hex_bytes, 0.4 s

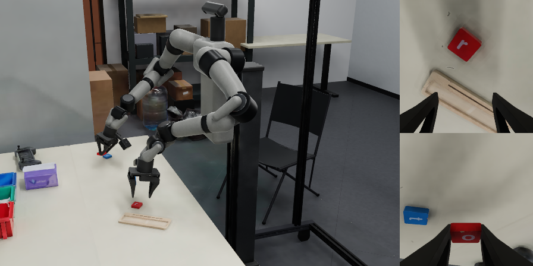R -426 772 1868, -35 93 7, -42 -9 -90, 30. L -208 763 1451, -15 98 -11, 94 17 29, 57. Base. Camera 830, 0 34 94, 100 0 0

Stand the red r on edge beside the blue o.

81180E7E77F780E80FFFF8187DE7F381880C7FB5BF800800800
